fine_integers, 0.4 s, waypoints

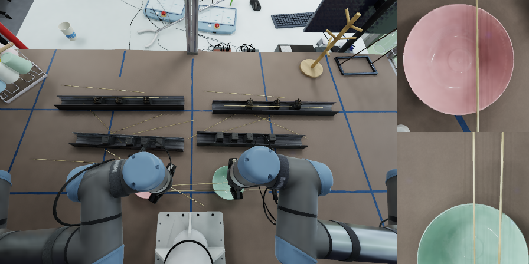R 233 -152 138, 0 0 -100, -100 -3 0, 19. L 222 85 138, 0 0 -100, 88 -47 0, 19. Camera 164 -16 808, 37 -2 -93, -1 -100 2
23349,-15218,13845,22551,-21868,-44,1928,22211,8524,13835,-26910,-16186,-85,1943

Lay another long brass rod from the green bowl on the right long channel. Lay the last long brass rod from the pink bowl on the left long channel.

23195,-14105,6301,22550,-21858,-38,1932,22224,8452,6292,-26965,-16060,-97,1933
